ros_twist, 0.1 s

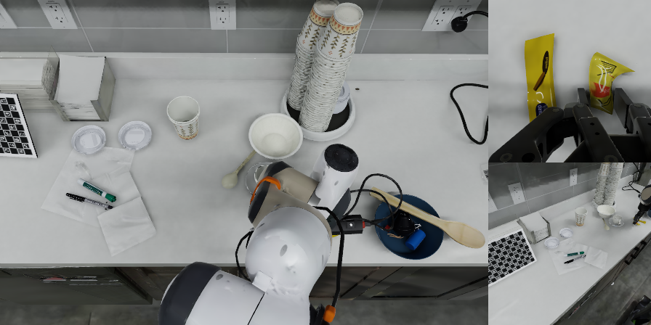R 505 -270 15, 1 0 -100, -6 100 0, 31. Camera 122 -73 1075, 46 -1 -89, 0 -100 1

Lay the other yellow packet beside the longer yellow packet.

twist: {linear: {x: 0.003, y: 0.002, z: -0.003}, angular: {x: 0.00, y: 0.00, z: 0.00}}
gripper: {position: 0.039}
